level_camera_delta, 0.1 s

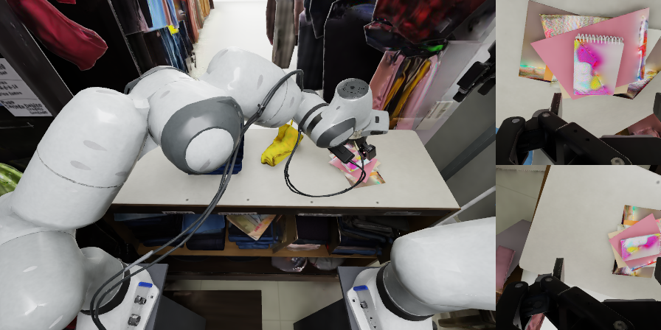R 598 367 526, 0 100 0, -95 0 -33, 87. L 381 599 547, 41 88 24, -50 0 87, 88. Camera 705, -1 78 63, 100 1 0

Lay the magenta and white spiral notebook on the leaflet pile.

R500500500500500500501 L467468480500500500500
